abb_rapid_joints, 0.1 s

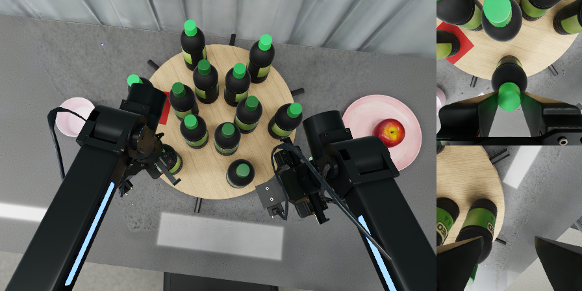R joints 11 112 92 -73 -15 -100, 341 -139 233, -11 25 -96, -93 -36 1, 58. L joints -16 124 109 -74 0 -146, 409 139 225, 1 -1 -100, -77 -64 0, 29. Camera 314 1 853, 18 1 -98, 0 -100 -1
T_ROB_R: MoveAbsJ [11.0,112.0,92.1,-73.3,-15.1,-99.9], vmax, fine, tool0;
T_ROB_R: g_MoveTo 57.9;
T_ROB_L: MoveAbsJ [-16.1,124.3,109.2,-74.4,-0.4,-145.6], vmax, fine, tool0;
T_ROB_L: g_MoveTo 28.7;

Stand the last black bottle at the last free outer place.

T_ROB_R: g_MoveTo 58.3;
T_ROB_L: MoveAbsJ [-16.1,124.4,107.4,-72.4,0.2,-145.4], vmax, fine, tool0;
T_ROB_L: g_MoveTo 0.0;
